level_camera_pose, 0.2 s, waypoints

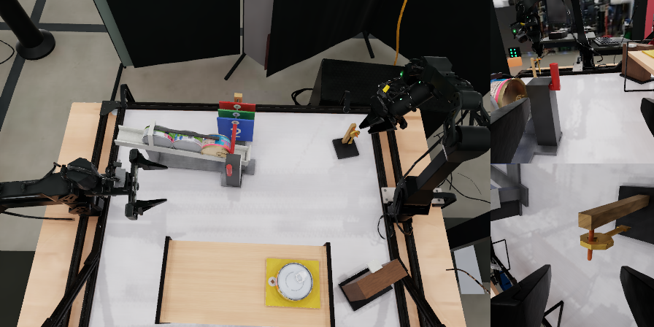R 374 919 518, -66 70 -27, 70 70 12, 50. L -200 873 324, 100 3 4, 4 7 -100, 80. Camera 1066, 1 92 40, 100 -1 0
R593730380434570473570570512050 L450718331600503504504507400080

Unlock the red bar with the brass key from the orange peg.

R594731381434569471570571509050
